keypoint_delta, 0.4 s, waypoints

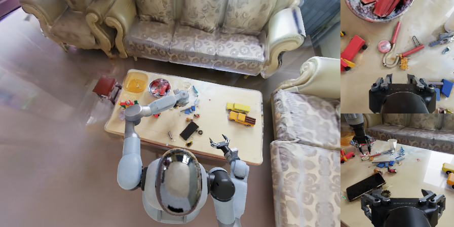R 349 1041 242, -21 56 80, 97 1 25, 103. L 56 1118 523, -8 98 18, 92 0 39, 40. Camera 1186, 0 92 38, 100 0 0

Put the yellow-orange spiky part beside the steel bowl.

L505512523505499502497500498
